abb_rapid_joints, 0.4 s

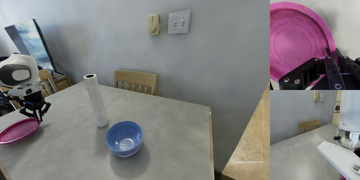R joints 11 24 18 -130 0 144 126, 424 259 45, -18 4 -98, 96 -19 -19, 10. Camera 286 -468 429, 76 47 -45, 49 -87 -8
MoveAbsJ [10.6,24.3,17.7,-129.6,-0.3,143.9,126.3], vmax, fine, tool0;
g_MoveTo 9.6;

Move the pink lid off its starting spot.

MoveAbsJ [12.0,24.8,16.9,-132.1,-0.1,148.5,131.2], vmax, fine, tool0;
g_MoveTo 0.0;
